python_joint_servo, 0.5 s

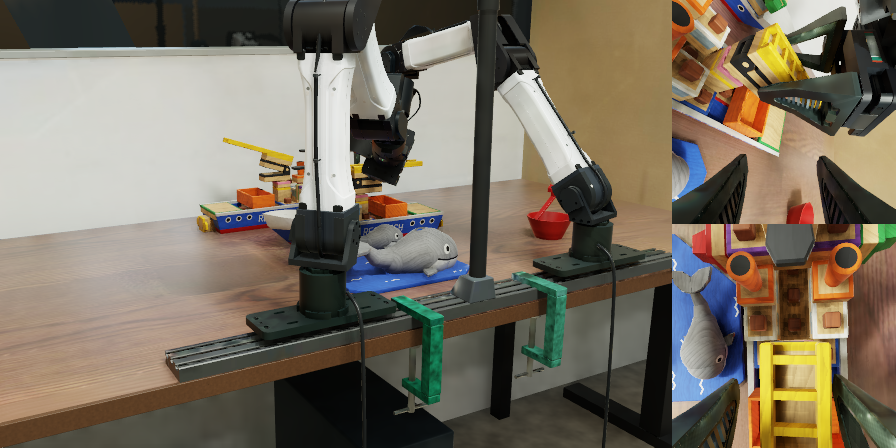R joints 13 129 116 -73 -27 -72, 422 -67 135, -4 45 -89, 100 -4 -6, 58. L joints -50 90 43 21 -15 -77, 324 -55 166, 77 -48 -42, 14 -51 85, 45. Camera -784 651 379, 86 -46 -24, -47 -88 0
right.servo_j([0.232, 2.245, 2.026, -1.274, -0.473, -1.254])
right.gripper.move(0.058)
left.servo_j([-0.880, 1.572, 0.751, 0.371, -0.270, -1.342])
left.gripper.move(0.045)

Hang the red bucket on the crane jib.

right.servo_j([0.215, 2.259, 2.158, -1.364, -0.476, -1.271])
